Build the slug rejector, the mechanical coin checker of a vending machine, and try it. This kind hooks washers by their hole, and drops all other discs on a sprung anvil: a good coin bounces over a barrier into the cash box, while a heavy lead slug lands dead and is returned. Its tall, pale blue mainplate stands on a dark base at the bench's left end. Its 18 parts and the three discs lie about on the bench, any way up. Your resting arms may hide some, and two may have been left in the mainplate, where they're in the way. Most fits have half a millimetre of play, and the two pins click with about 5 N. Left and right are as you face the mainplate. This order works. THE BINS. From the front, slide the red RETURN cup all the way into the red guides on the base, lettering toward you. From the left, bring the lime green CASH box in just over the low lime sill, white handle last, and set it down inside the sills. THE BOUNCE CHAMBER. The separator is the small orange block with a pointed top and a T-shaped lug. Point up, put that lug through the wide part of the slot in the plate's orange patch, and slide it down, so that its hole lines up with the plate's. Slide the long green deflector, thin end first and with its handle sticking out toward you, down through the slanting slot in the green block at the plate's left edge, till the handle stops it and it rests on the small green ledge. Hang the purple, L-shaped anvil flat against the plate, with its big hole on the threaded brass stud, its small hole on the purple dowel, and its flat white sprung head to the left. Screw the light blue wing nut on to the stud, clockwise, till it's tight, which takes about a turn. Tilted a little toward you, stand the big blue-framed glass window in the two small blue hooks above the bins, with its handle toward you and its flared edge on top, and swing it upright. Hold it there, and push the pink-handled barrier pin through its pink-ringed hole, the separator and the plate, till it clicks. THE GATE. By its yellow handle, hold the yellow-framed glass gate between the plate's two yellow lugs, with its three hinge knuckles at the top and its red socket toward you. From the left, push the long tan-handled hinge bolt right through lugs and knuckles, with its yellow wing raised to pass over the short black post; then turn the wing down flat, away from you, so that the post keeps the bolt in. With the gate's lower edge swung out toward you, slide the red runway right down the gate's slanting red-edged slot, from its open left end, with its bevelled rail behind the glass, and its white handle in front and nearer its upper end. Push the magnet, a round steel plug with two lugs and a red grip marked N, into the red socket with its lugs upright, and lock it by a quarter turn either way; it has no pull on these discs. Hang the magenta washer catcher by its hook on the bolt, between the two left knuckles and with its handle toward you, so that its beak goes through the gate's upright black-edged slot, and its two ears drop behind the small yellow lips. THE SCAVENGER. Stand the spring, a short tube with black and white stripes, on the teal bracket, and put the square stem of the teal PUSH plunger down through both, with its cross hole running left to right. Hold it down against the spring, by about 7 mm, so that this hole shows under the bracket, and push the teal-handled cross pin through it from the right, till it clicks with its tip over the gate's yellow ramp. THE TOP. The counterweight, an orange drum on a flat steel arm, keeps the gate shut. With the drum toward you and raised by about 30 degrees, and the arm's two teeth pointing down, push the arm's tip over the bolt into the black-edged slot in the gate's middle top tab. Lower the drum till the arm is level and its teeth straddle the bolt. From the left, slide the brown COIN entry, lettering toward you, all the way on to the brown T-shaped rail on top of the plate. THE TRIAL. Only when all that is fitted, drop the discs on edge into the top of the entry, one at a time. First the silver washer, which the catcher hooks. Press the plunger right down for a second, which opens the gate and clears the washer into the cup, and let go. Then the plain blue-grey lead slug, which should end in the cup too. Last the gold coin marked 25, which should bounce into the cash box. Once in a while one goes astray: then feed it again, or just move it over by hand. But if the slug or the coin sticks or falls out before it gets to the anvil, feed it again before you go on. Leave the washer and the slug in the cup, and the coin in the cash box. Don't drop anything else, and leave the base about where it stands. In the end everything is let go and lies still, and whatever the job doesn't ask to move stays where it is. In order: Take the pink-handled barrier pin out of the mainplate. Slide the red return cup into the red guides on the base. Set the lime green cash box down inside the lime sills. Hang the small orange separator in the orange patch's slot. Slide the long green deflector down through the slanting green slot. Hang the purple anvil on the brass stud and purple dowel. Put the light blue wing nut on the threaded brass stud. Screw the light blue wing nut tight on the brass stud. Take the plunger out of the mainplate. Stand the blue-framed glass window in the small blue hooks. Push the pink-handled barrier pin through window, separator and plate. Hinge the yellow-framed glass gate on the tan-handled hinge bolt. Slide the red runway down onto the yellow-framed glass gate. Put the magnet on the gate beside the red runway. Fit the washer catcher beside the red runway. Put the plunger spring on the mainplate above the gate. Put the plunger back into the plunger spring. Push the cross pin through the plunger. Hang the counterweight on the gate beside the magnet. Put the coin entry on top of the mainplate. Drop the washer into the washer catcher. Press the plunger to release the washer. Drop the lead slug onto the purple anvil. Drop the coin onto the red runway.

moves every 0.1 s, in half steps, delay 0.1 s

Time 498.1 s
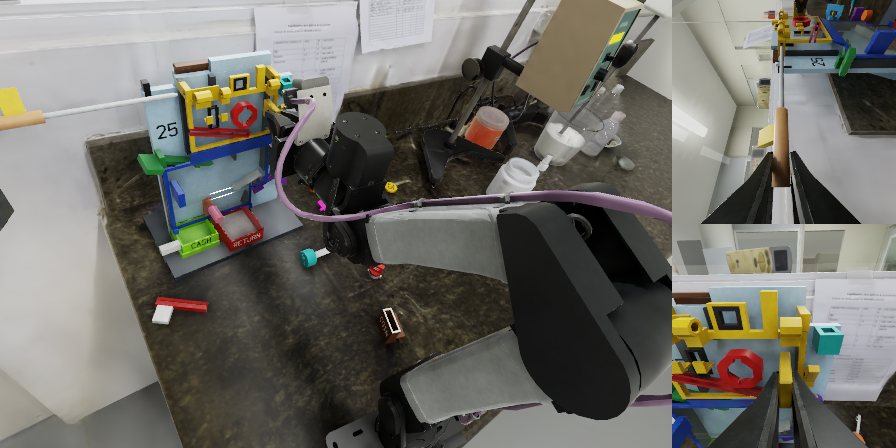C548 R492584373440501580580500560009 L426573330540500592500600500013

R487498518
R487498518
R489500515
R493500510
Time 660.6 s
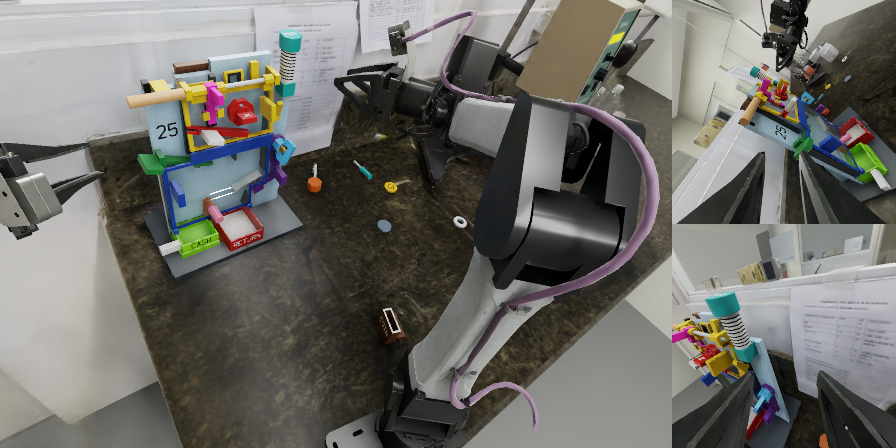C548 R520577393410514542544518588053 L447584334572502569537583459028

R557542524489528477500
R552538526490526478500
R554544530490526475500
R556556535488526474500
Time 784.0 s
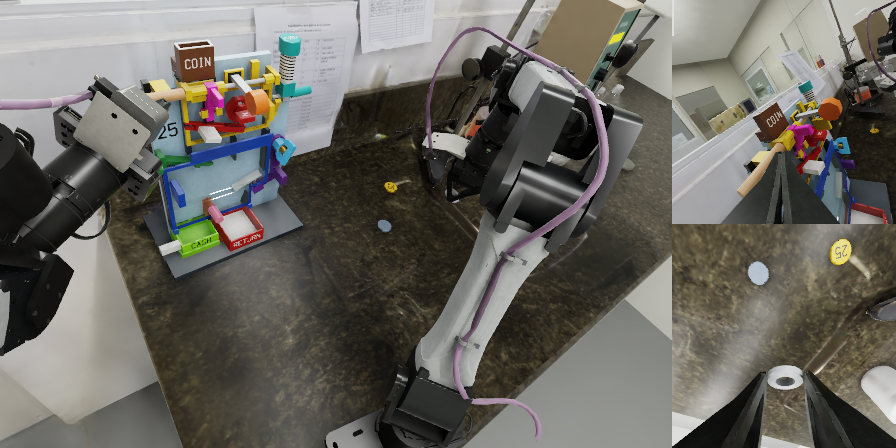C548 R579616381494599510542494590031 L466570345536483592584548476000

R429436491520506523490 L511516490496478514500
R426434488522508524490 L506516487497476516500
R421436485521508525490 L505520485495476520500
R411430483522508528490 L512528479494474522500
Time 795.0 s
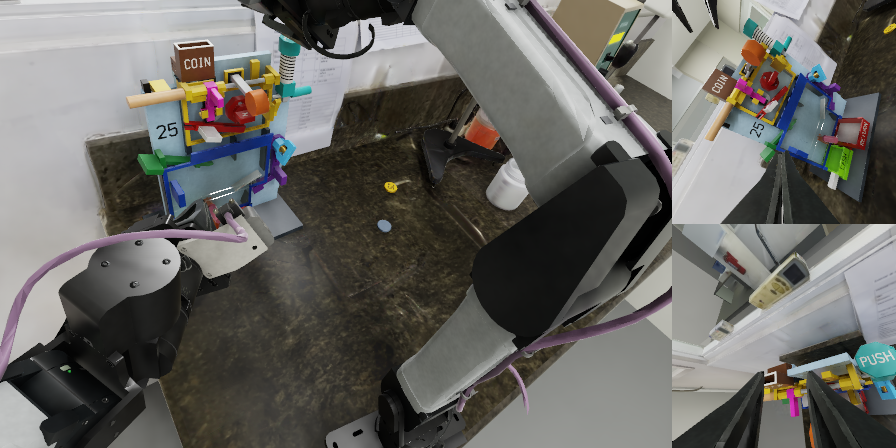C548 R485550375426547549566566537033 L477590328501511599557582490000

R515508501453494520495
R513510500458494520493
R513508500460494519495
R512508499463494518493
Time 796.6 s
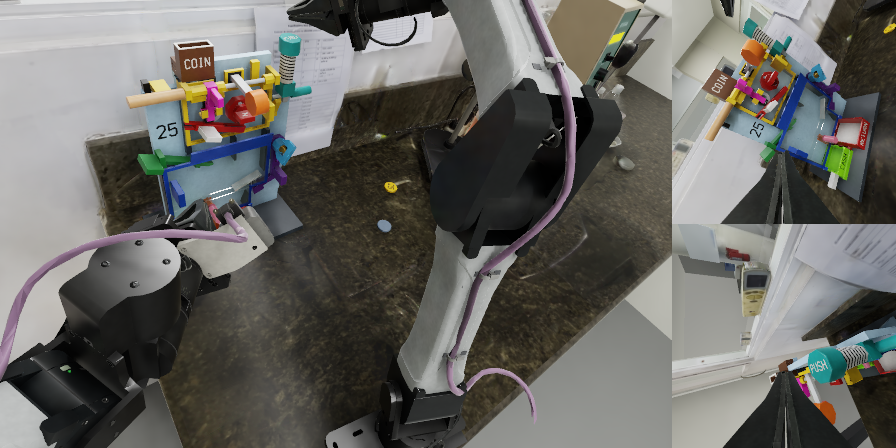C548 R495553385414545524546589498000 L477590328501511599557582490000

R504510497482498509500
R503510499485498508500
R504516502488498507500
R500524500487498505500
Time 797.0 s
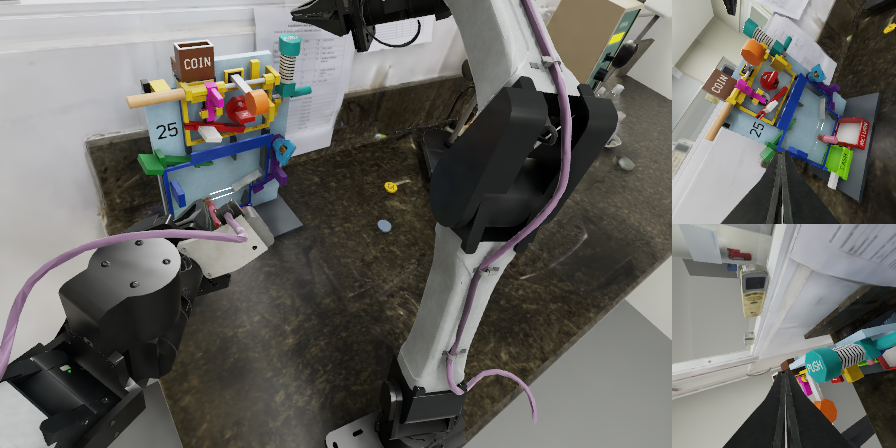C548 R496554385413544523543590494000 L477590328501511599557582490000

R498528499488498503500
R497524496490498502500
R498516495492498503500
R498510495494498504500
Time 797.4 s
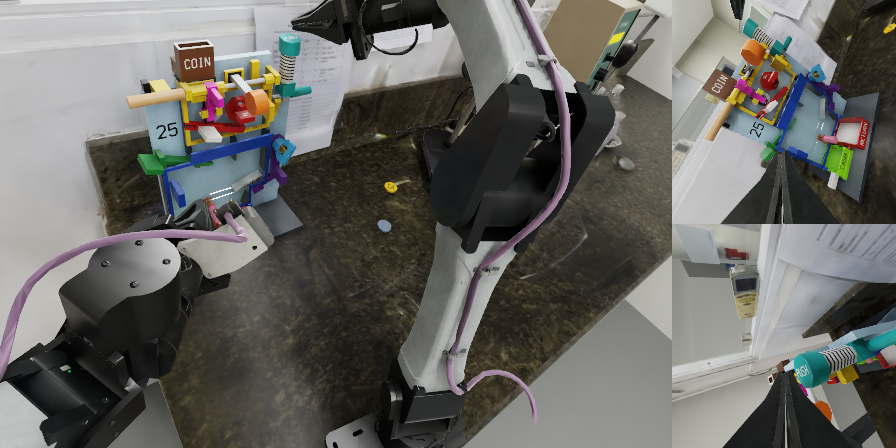C548 R496557386413544522544590491000 L477590328501511599557582490000

R497502492496498503500
R497498492
R498496490
R498496490496498503500
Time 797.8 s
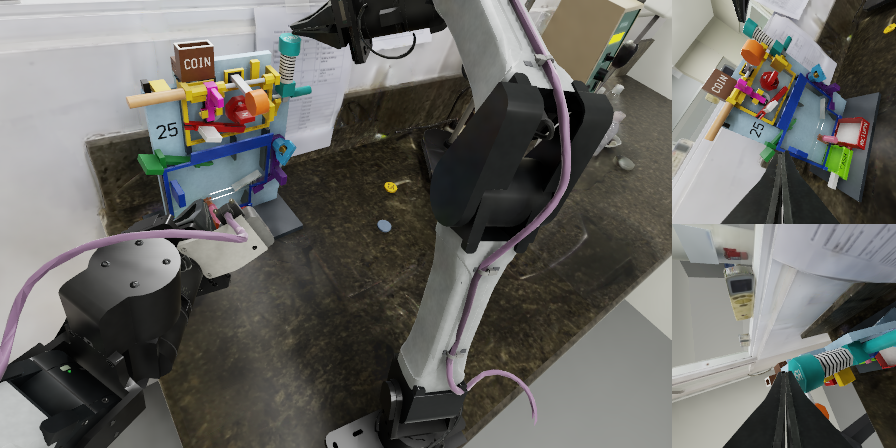C548 R496558386413544521543590491000 L477590328501511599557582490000

R498496490
R500496491
R499498493
R501498494
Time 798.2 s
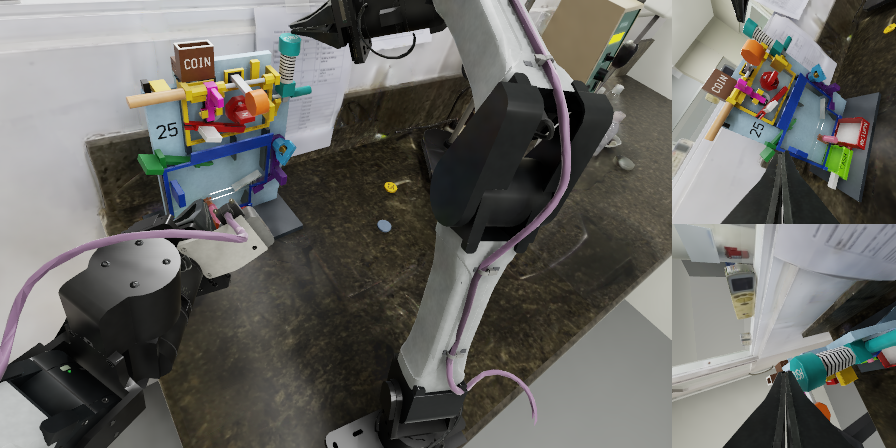C548 R496558386412544520543590491000 L477590328501511599557582490000

R501498494
R502498496
R501498498
R501496498
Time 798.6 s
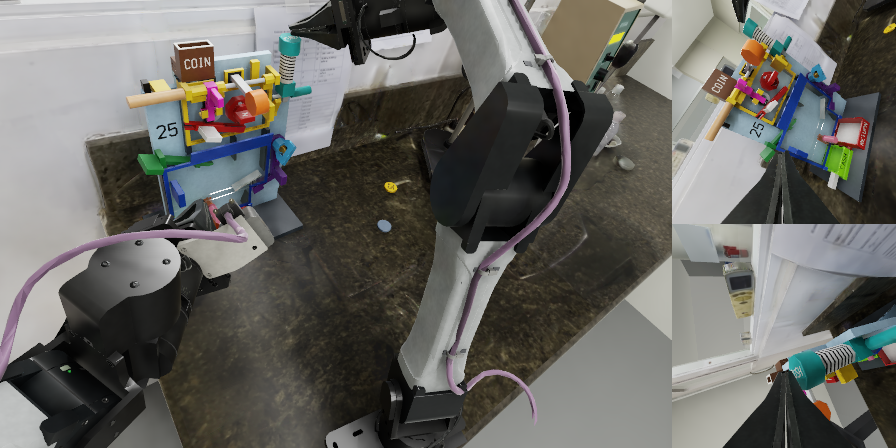C548 R496558385412544520543590490000 L477590328501511599557582490000

R501496498
R501496498
R501496498
hold
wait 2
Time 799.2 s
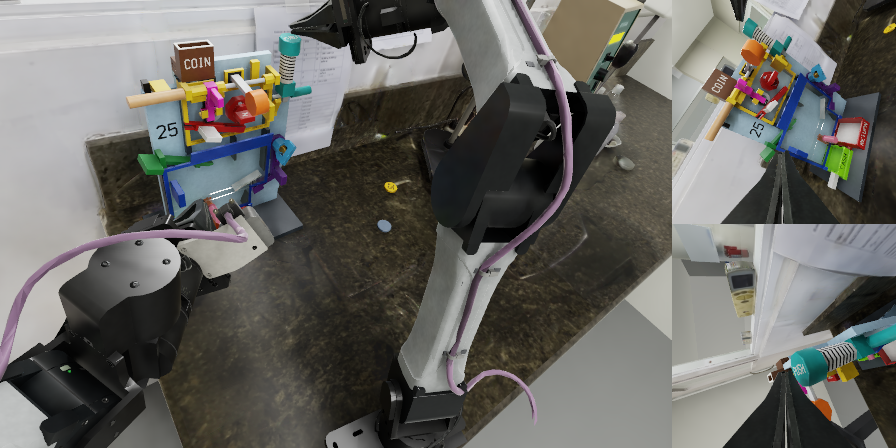C548 R496558385412544520543590490000 L477590328501511599557582490000

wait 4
R501508503
R500514504
R502522505499502497500
R503526508499502497500
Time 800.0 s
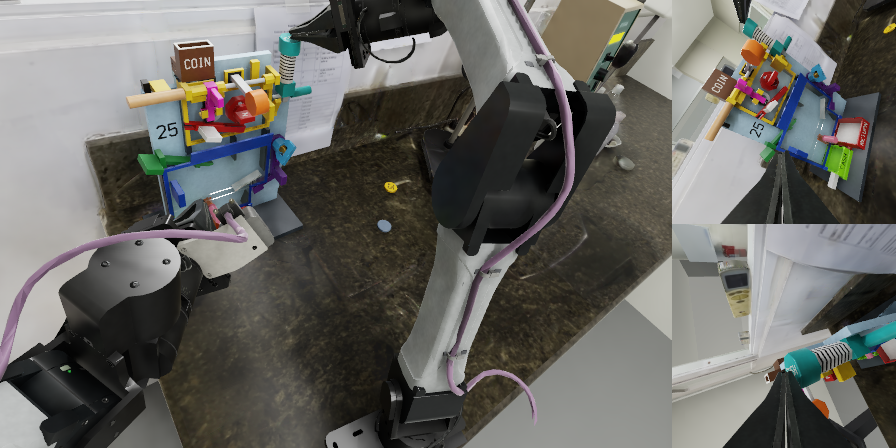C548 R496560385412544519543590488000 L477590328501511599557582490000

R504530506498504495500
R506544507493504492500
R507556508487506490500
R511566510484506488500
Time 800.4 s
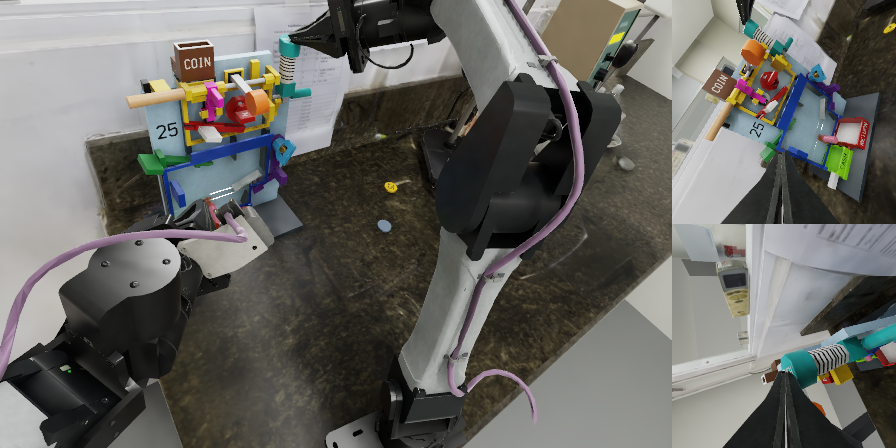C548 R496561384412543520542590490000 L477590328501511599557582490000

R509570509482506487500
R509578509480508486500
R509584509477508483500
R511588510475508482500
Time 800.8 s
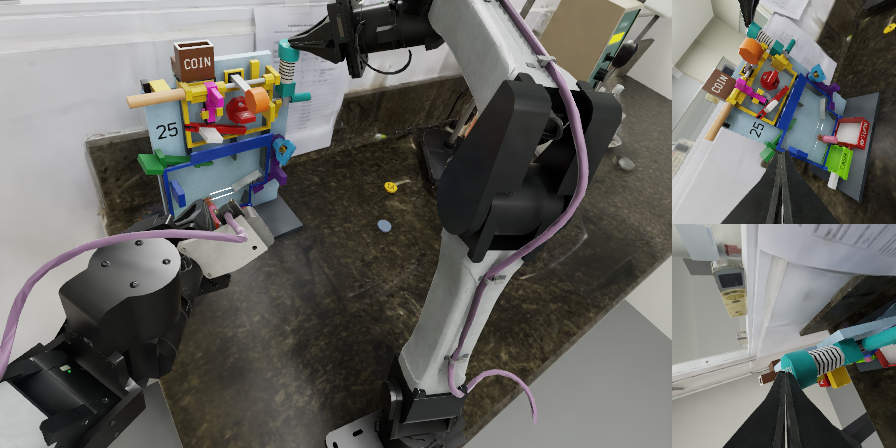C548 R496563384412543520542590491000 L477590328501511599557582490000

R512588508474510481500
R512594508472510480500
R514590509472510480500
R516586508472510480500
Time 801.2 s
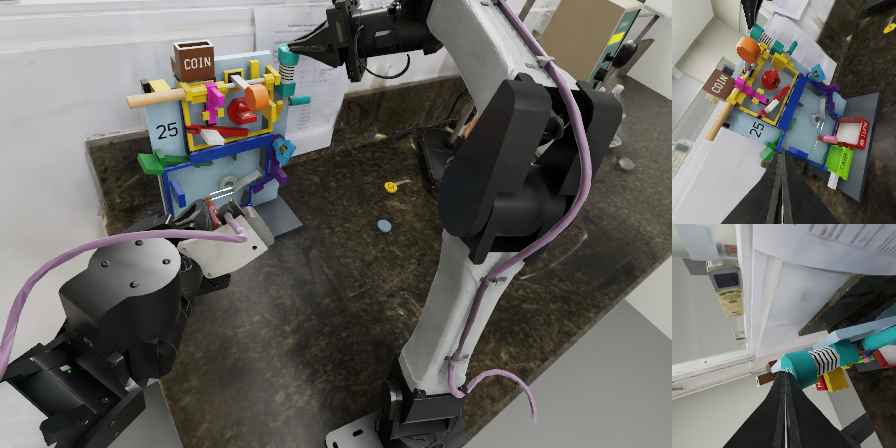C548 R496564384412543520542590490000 L477590328501511599557582490000

R516584508474510481500
R516584508474510481500
R514584507474510481500
R514584509472510480500
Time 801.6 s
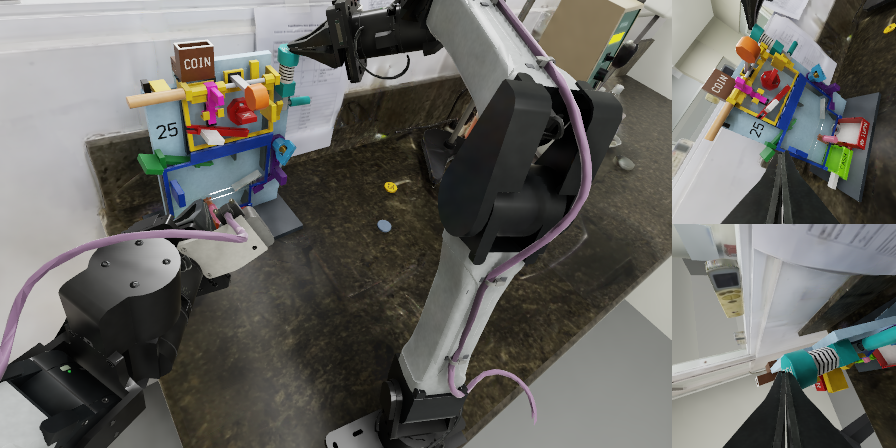C548 R496564384412543520541590490000 L477590328501511599557582490000

R514584509472510480500
R512584508472510480500
R514584509472510480500
R516584508472510480500
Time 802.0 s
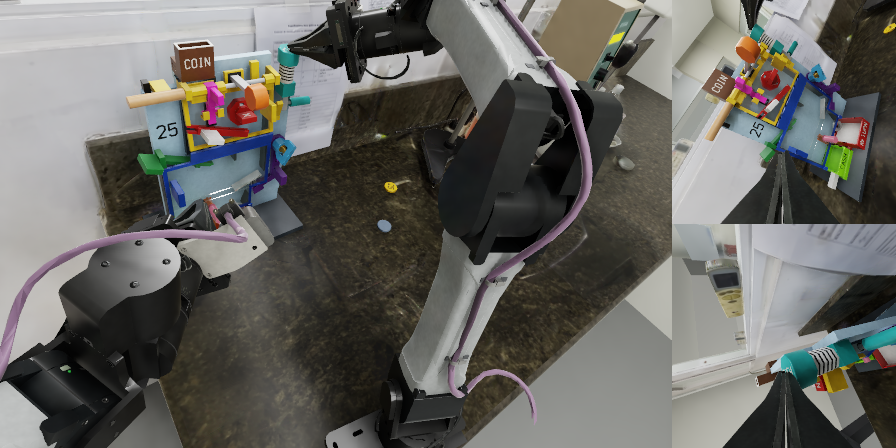C548 R496564384412543520541590490000 L477590328501511599557582490000

R516584508472510480500
R516584508472510480500
R514584507472510480500
R514584509472510480500
R514584509472510480500
R512584508472510480500
R512584508472510480500
R512584508472510480500
R514584509472510480500
R514584509472510480500
R512584508472510480500
R512584508472510480500
R512584508472510480500
R514584509472510480500
R510558507478508485500
R505532504485504491500
R504512502488502492500
R502496501491502496500
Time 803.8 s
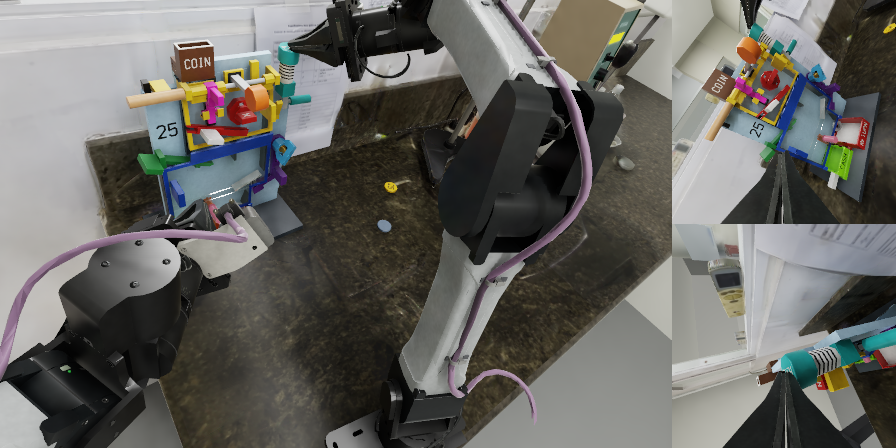C548 R496562384412542520541591492000 L477590328501511599557582490000

R502496501491502496500
R500494504491502496500
R500488509494502495500
R499486511495502496500
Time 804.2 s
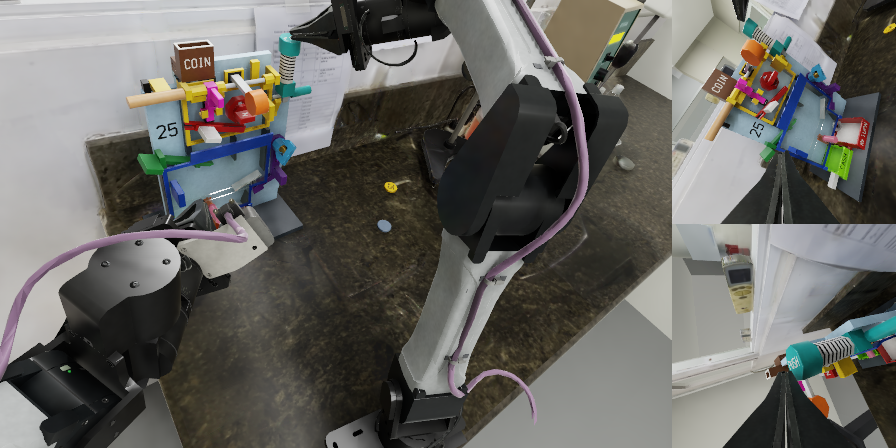C548 R496556383412542520541591491000 L477590328501511599557582490000

R500492513495502496500
R499498517495502496500
R499510517495502496500
R499518515494502495500
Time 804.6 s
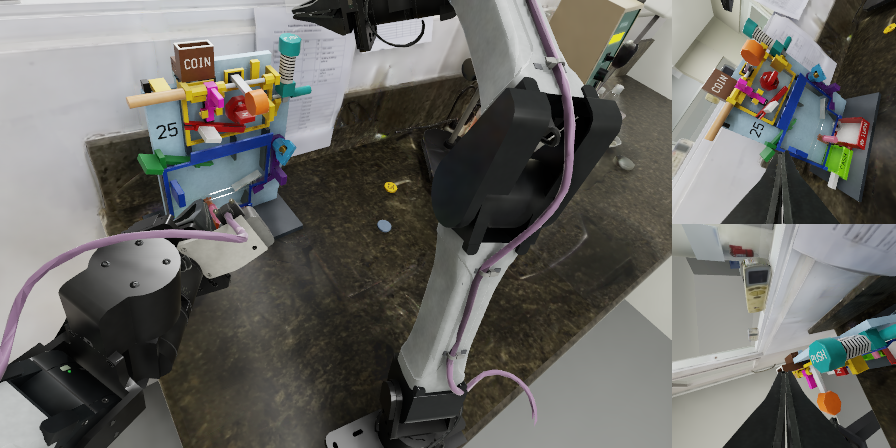C548 R496551383412542521541591493000 L477590328501511599557582490000

R499524515494502495500
R499522515494502495500
R499522517495502496500
R499522517
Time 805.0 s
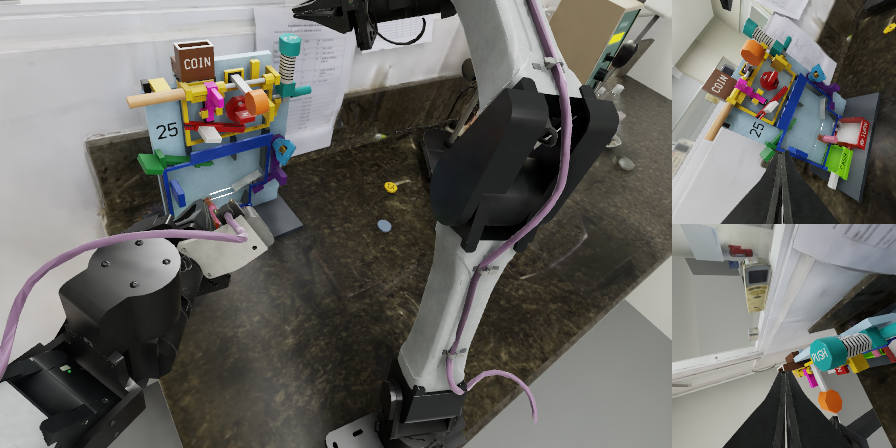C548 R496552383412542520542591492000 L477590328501511599557582490000

R499520515
R500512509
hold
hold
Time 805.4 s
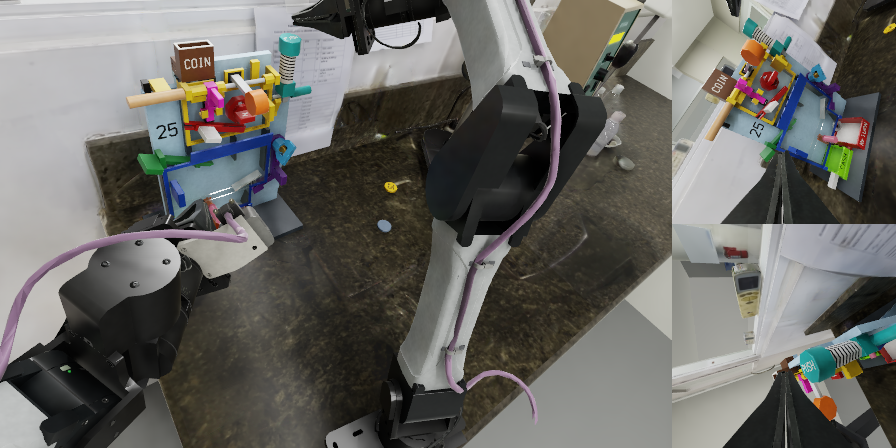C548 R496555385413544520543590489000 L477590328501511599557582490000

R499496497
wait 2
R512514493503496495500
R523528484503492488500
R528536482502490486500
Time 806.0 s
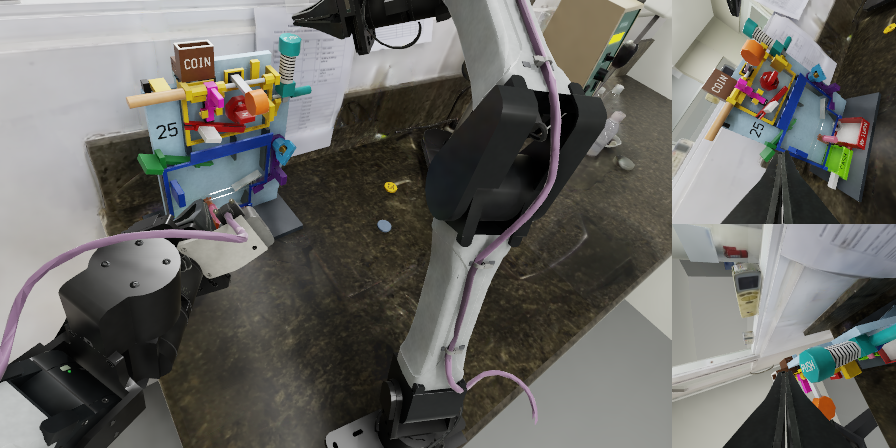C548 R497555384413546520545589491000 L477590328501511599557582490000

R534540485501492485500
R535544487499492484500
R535548487500490482500
R542558486501488478514
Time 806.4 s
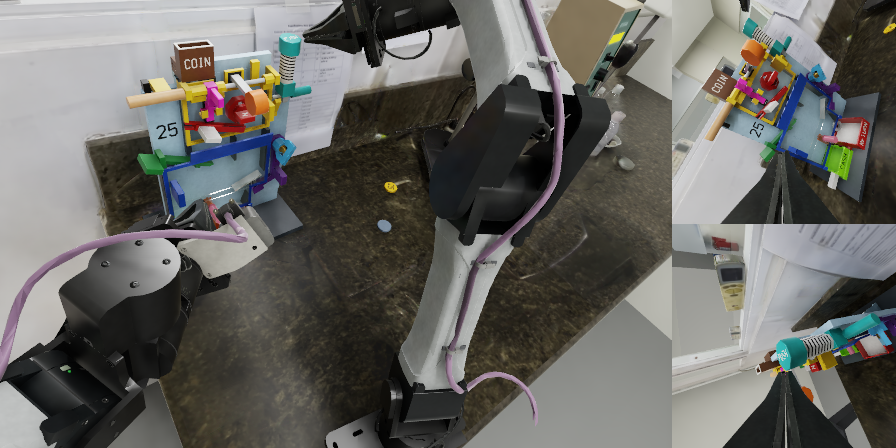C548 R502560383416552517552586495000 L477590328501511599557582490000

R549564485501486474505
R559572483503484470506
R563582483502484468500
R553572485502486472506
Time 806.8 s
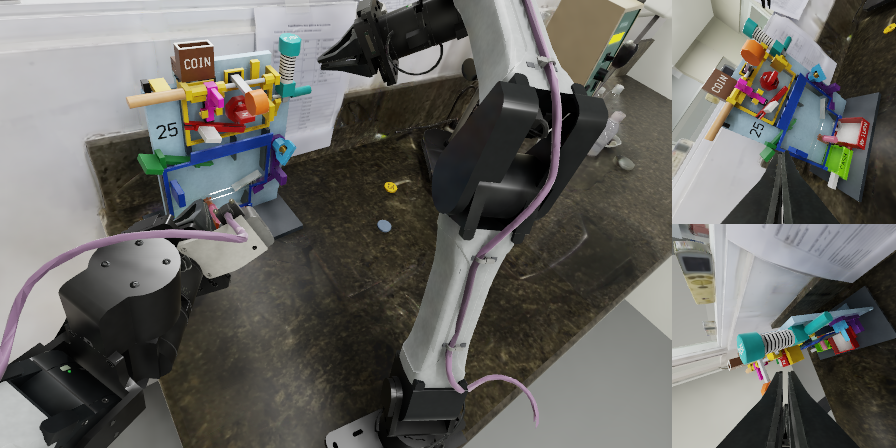C548 R510569381423562514562578501008 L477590328501511599557582490000

R553576485500484471510
R555576486501484470509
R561582487499484469500
R565590488496486467509
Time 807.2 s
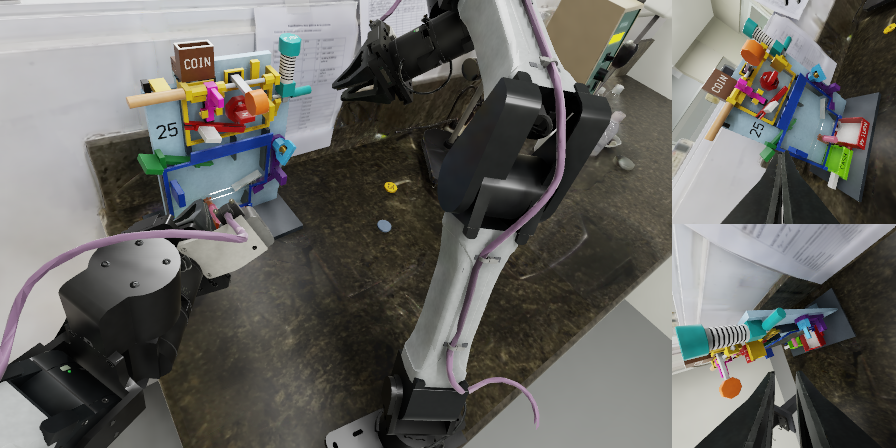C548 R518579381431572512573568509017 L477590328501511599557582490000

R566590491498486466509
R565588493498486466500
R563590497498486466509
R564586499501486465508
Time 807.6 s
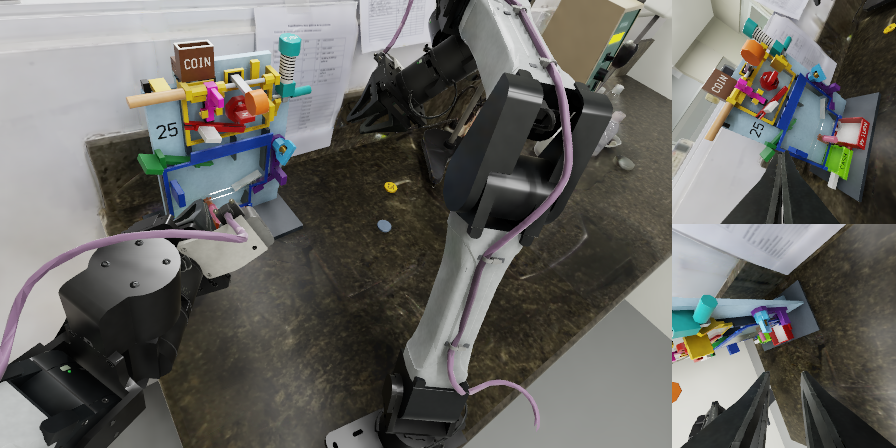C548 R528591380443582508582555514030 L477590328501511599557582490000

R564584501500486467500
R563586503500486467509
R564586506501486465509
R559586506500486467505
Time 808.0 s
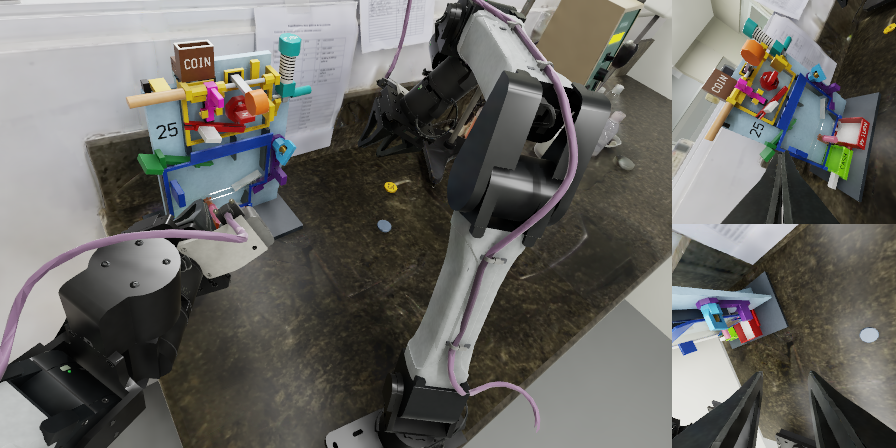C548 R536602381457590507589541521042 L477590328501511599557582490000

R560588508498486466509
R562588509498488466509
R558584507497488468505
R557586507498488466500
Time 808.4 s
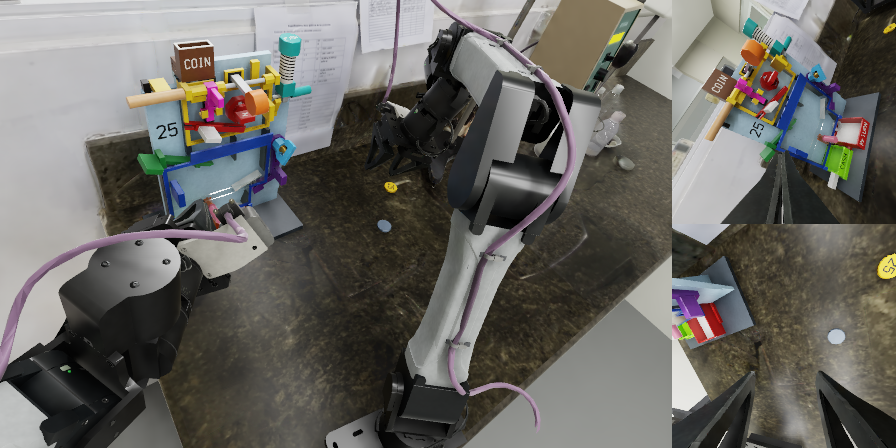C548 R544614382472596505593526527050 L477590328501511599557582490000

R558588509498488466500
R552580507499490469500
R548576507498490471500
R541566506497492474500
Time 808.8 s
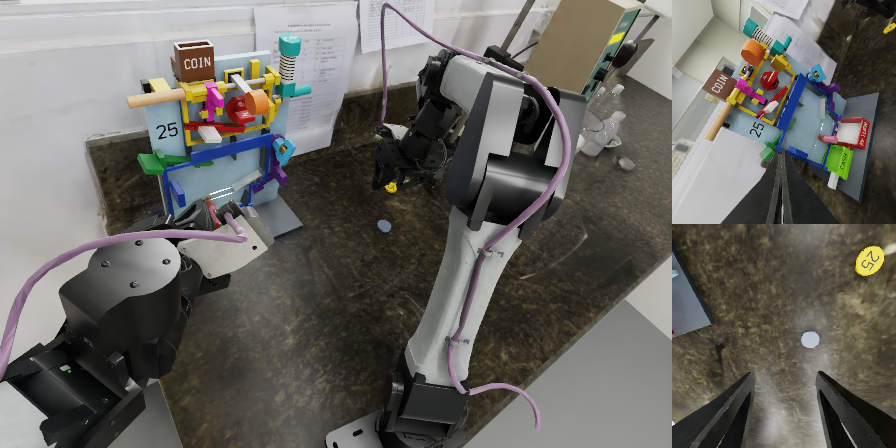C548 R551625384486599505594511534051 L477590328501511599557582490000

R535558505497494479500
R529554500495494482500
R519540493494496489500
R514536489493498490500
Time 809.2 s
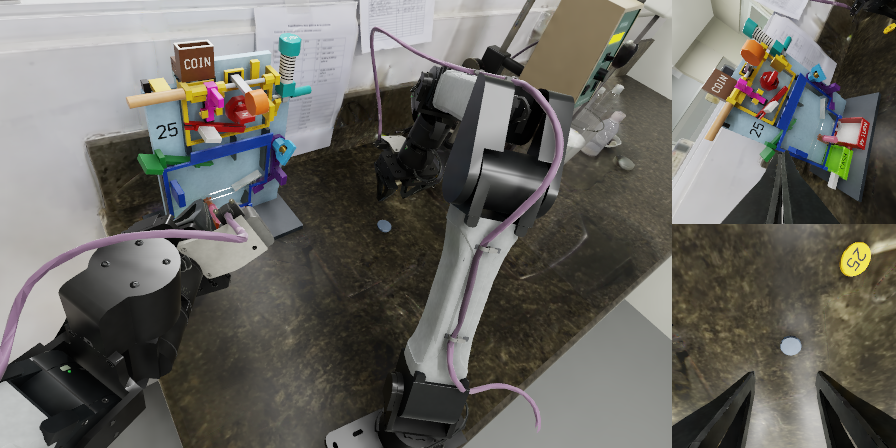C548 R555631386495600506593502537051 L477590328501511599557582490000

R511534485490500493500
R508536482489500495500
R507538481487500494500
R505536480489498495500
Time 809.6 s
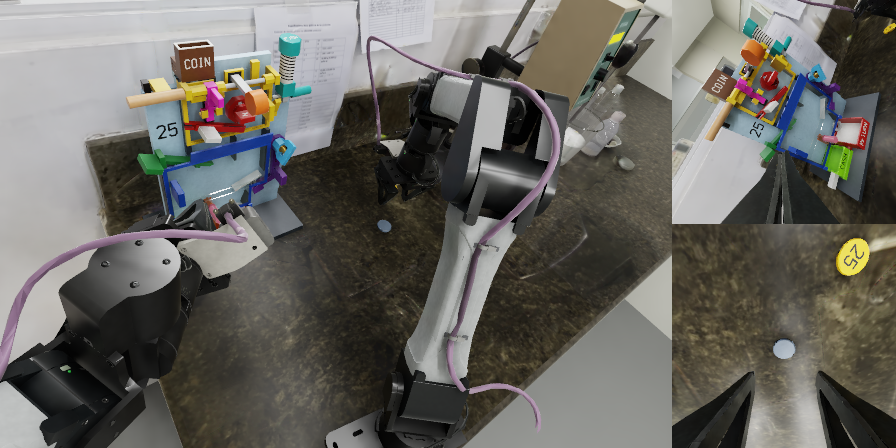C548 R556633387497600506593500538051 L477590328501511599557582490000

R506536478489498495500
R506534478488500497500
R503528479488500497500
R502524481490502498500
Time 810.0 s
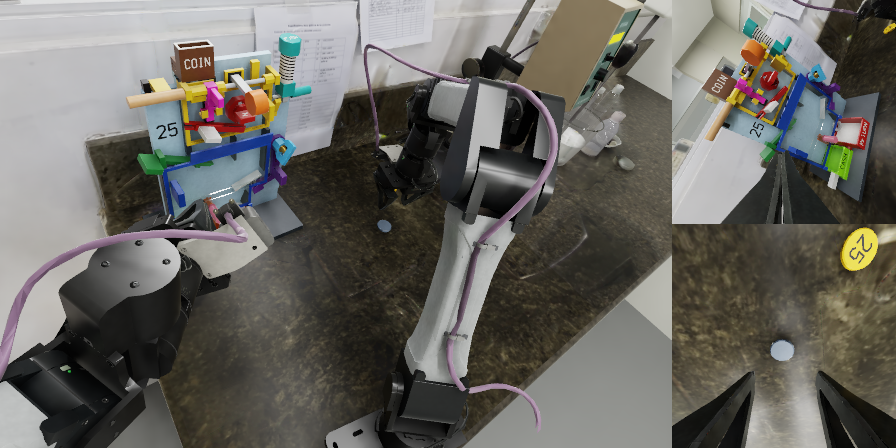C548 R557636386499600505592499539051 L477590328501511599557582490000

R501520483490502498500
R502518481491502500500
R500518480491502500500
R500518480491502500500
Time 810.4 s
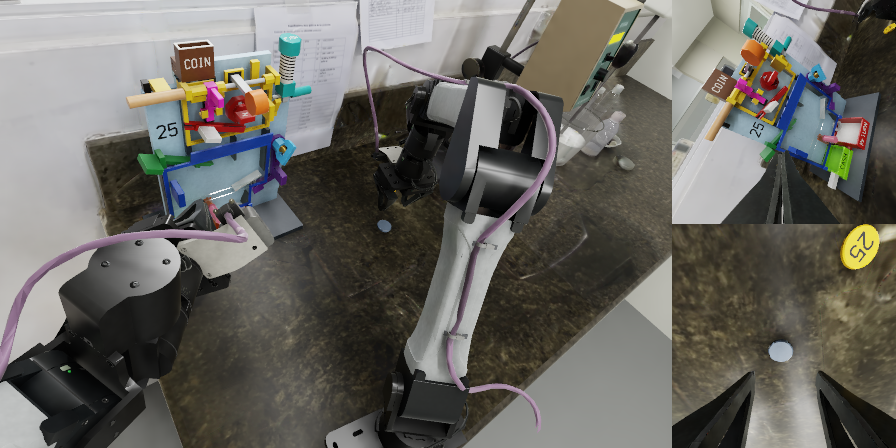C548 R557636386500600504592499539051 L477590328501511599557582490000

R499516484491502500500
R499510488494502499500
R500504491
R499500493
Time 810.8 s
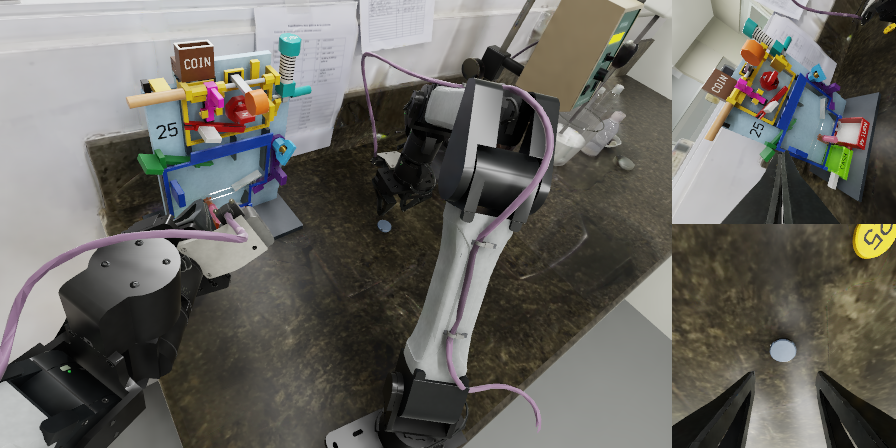C548 R557639384500600501592500539051 L477590328501511599557582490000

R501498494
R500498496
hold
hold
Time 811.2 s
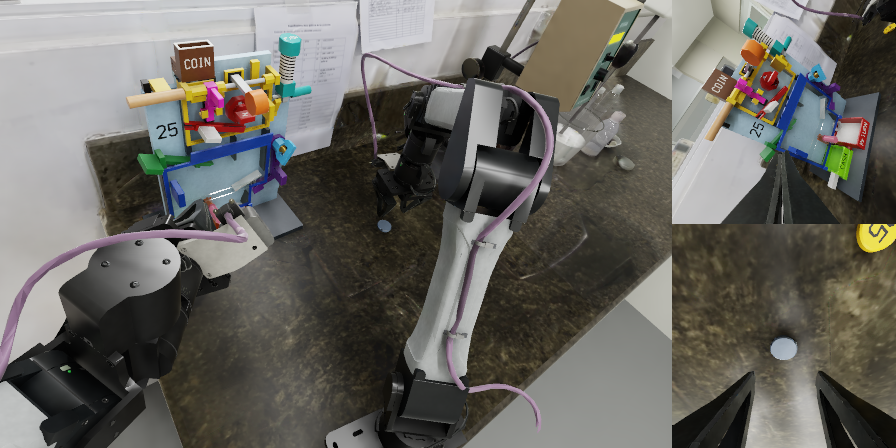C548 R557639384500600500592500538051 L477590328501511599557582490000

hold
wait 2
R499514506504498500500
R499528513504498500500
R499534517507496499500
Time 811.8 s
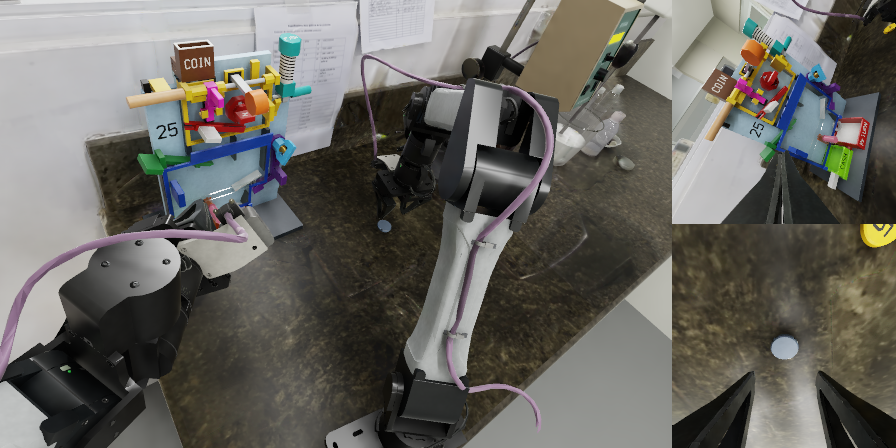C548 R557640383500600499592500538051 L477590328501511599557582490000

R499532522509496500500
R499534515504496500500
R499534513
R499530513
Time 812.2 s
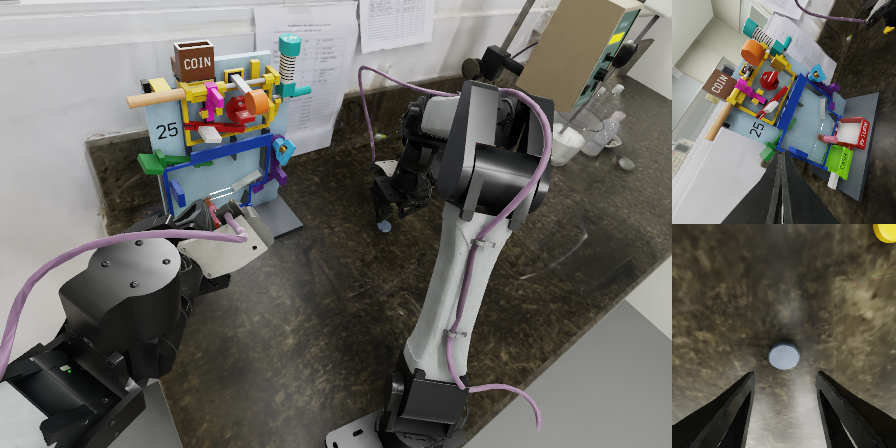C548 R557644384500600501592499538051 L477590328501511599557582490000

R498524510
R498522508
R498522504500498500500
R497524501
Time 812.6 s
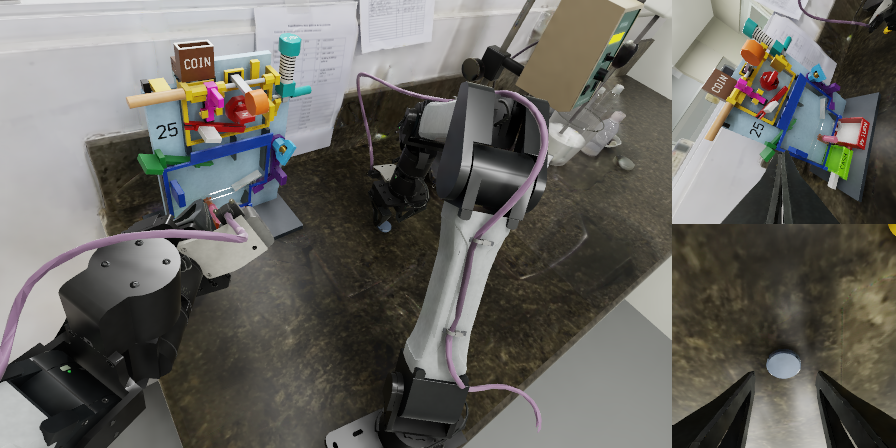C548 R557647383500600501592500538051 L477590328501511599557582490000

R496520503
R498516504
R498512508
R498510508
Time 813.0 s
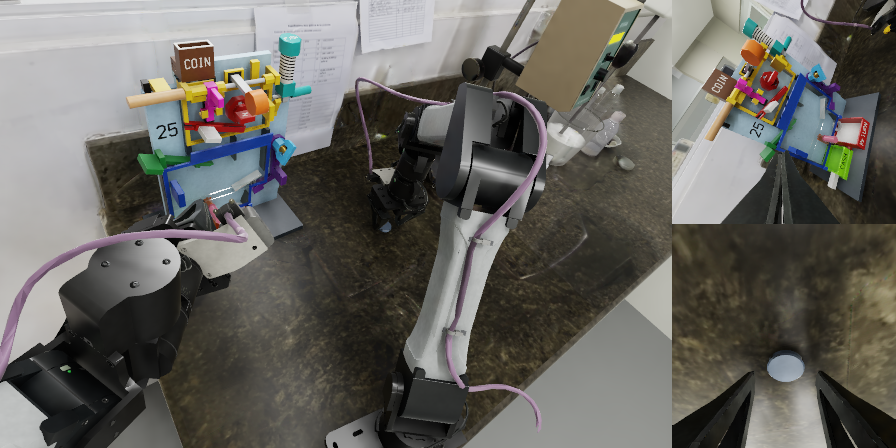C548 R557648383500600500592500538051 L477590328501511599557582490000

R498510508
R497510507
R497508505
R497504505
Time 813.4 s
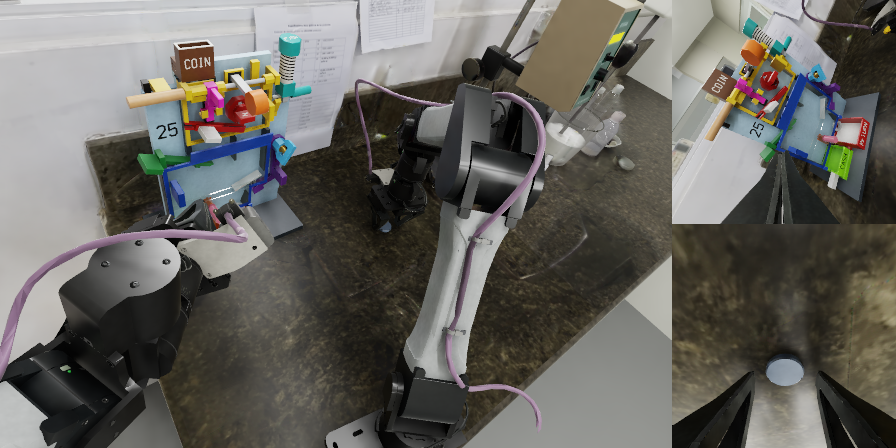C548 R557649383500600500592500538051 L477590328501511599557582490000

R498500504
hold
R497500501500498500460
R497500501499498502460
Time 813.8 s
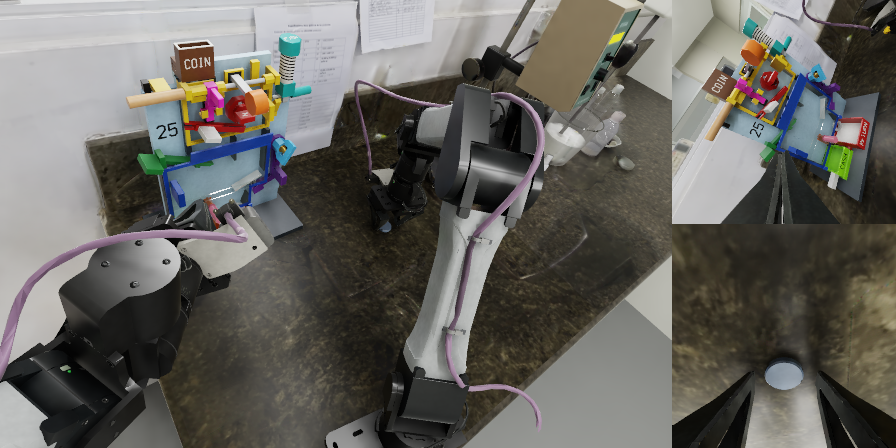C548 R557649384500600501592500538031 L477590328501511599557582490000

R500500500499498502469
R500500500500500500470
R500500500500500500470
hold
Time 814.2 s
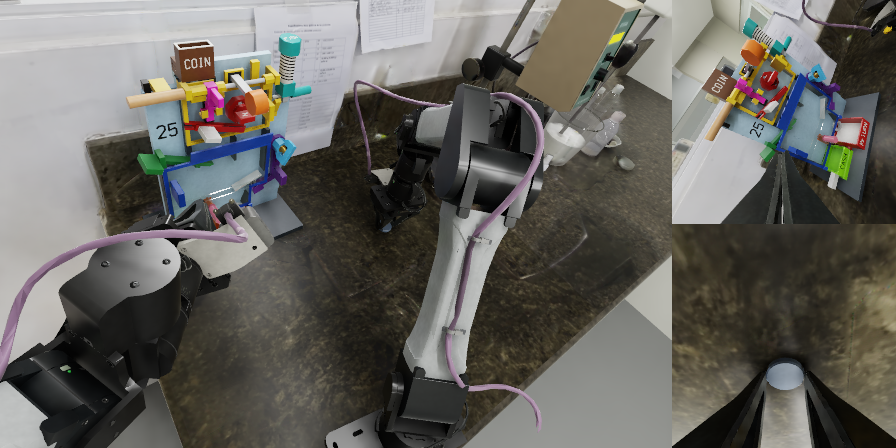C548 R557649384500600501592500539031 L477590328501511599557582490000

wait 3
R500482496497500501490
R498462490496498503490
R497434492504496506490
R495410496515496511490
R493374492531494519490
R490348489543494527490
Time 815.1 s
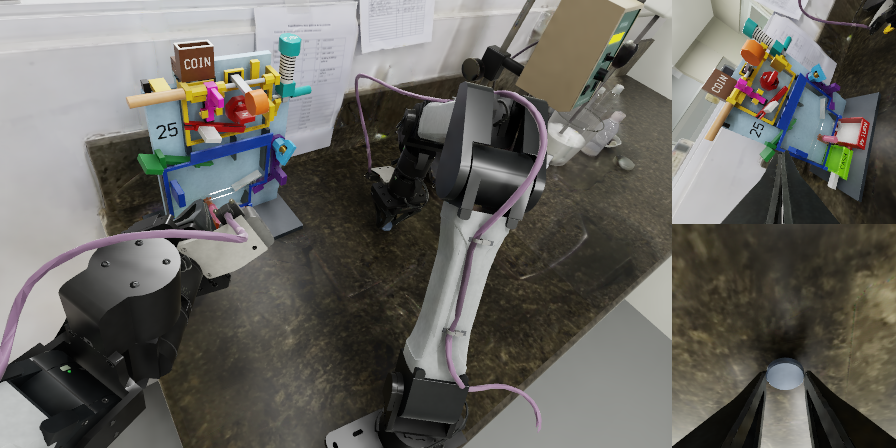C548 R556642382497600502591502542031 L477590328501511599557582490000

R488338479548494529490
R483342479551494533490
R472352476551494533490
R461356475553494534490
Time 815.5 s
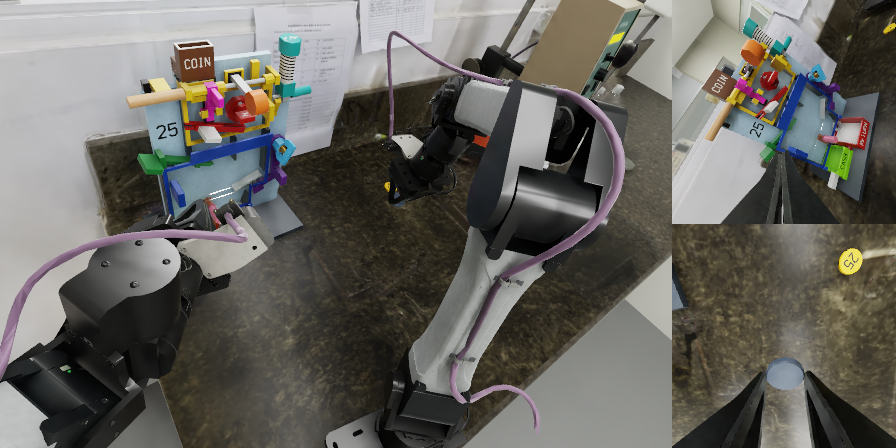C548 R555619377484596524590504544031 L477590328501511599557582490000

R451358477553494534490
R445358481555494534490
R439360485557496533490
R434364485556498535490
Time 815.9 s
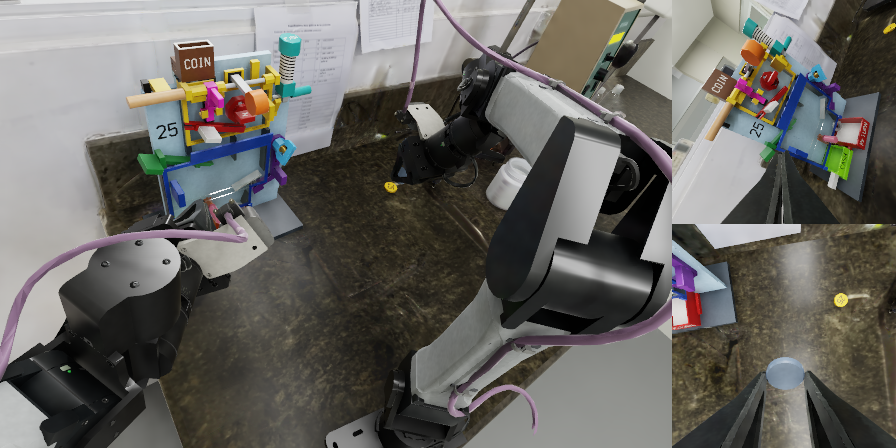C548 R548600372471585545588505547031 L477590328501511599557582490000

R425364485557500533490
R416362487559500534490
R404362488561500535490
R401360489561502535490
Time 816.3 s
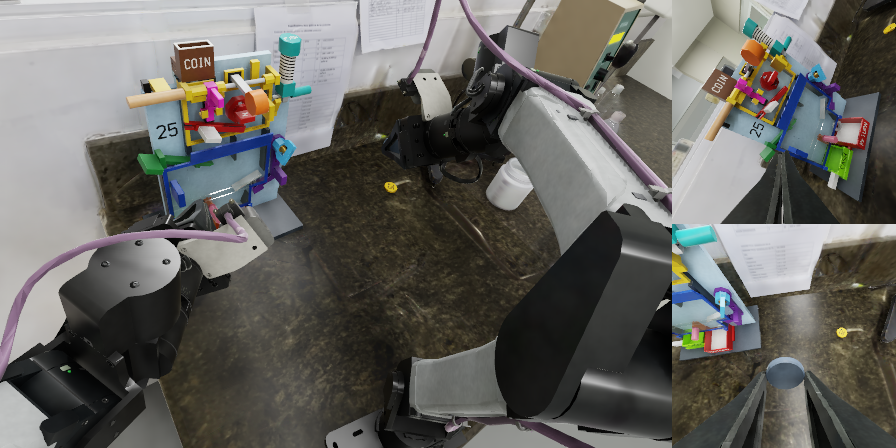C548 R537584368461567563587505549031 L477590328501511599557582490000

R398362492564504534490
R397362494564506534490
R399364495565510535490
R401362495564512537490
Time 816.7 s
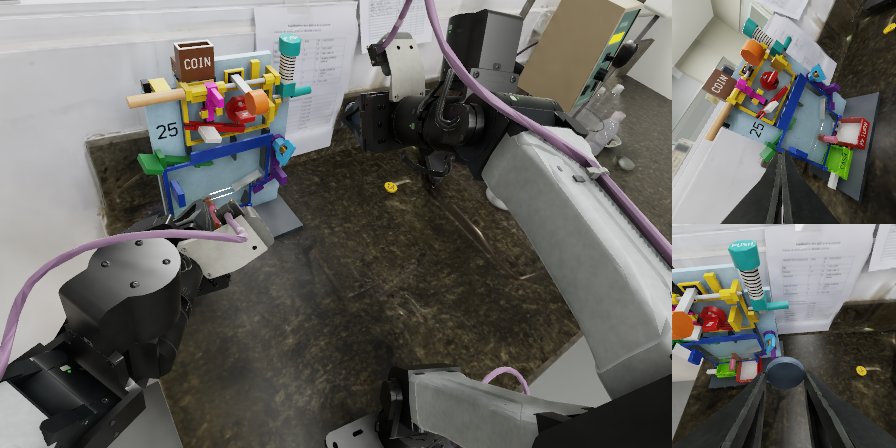C548 R517571363450546574584504555031 L477590328501511599557582490000

R415372498558514536490
R430380498555514534490
R445386501550514535490
R468402503541514530490
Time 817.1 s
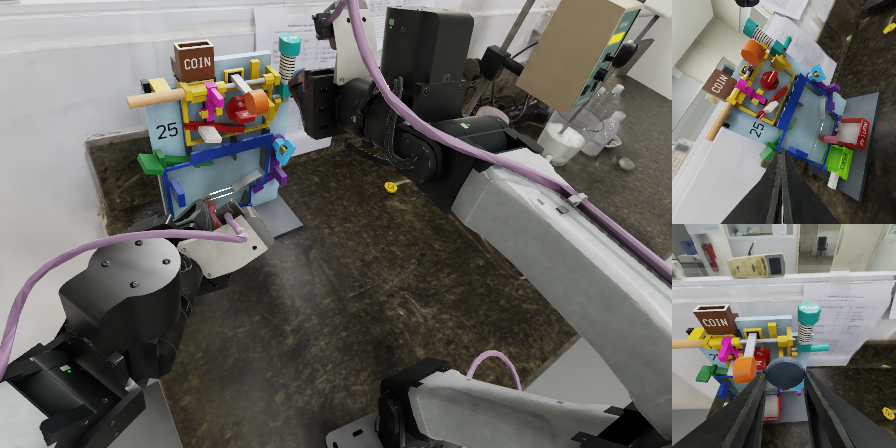C548 R499562361445526579582501557031 L477590328501511599557582490000

R463410498537510529490
R454418494536508528490
R436420486535502530490
R461428493529504527490
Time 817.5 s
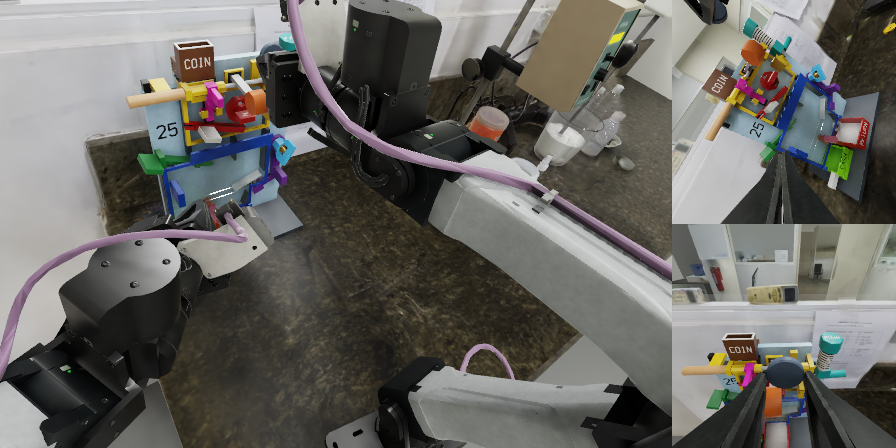C548 R488557359442514581581499558031 L477590328501511599557582490000

R464430496528504526490
R462432496526504525490
R456438490524500524490
R462446496521500521490
